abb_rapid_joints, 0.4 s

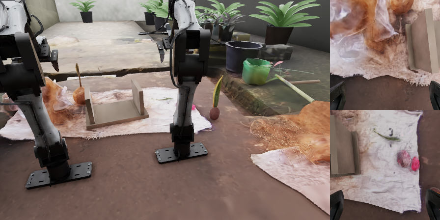R joints -12 76 98 -84 -7 -11, 271 -256 302, 48 2 -87, 2 -100 -1, 98. L joints 13 78 99 -85 6 10, 275 265 294, 44 0 -90, 2 -100 1, 98. Camera -542 -11 529, 84 -22 -50, -25 -97 0
T_ROB_R: MoveAbsJ [-12.0,75.9,97.9,-84.0,-6.8,-10.9], vmax, fine, tool0;
T_ROB_R: g_MoveTo 98.2;
T_ROB_L: MoveAbsJ [12.8,78.0,98.7,-85.1,5.8,10.3], vmax, fine, tool0;
T_ROB_L: g_MoveTo 98.2;

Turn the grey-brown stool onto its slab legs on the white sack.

T_ROB_R: MoveAbsJ [-6.7,84.1,97.5,-80.5,-12.8,-6.7], vmax, fine, tool0;
T_ROB_R: g_MoveTo 97.1;
T_ROB_L: MoveAbsJ [6.8,79.6,94.0,-78.1,3.6,6.5], vmax, fine, tool0;
T_ROB_L: g_MoveTo 97.3;
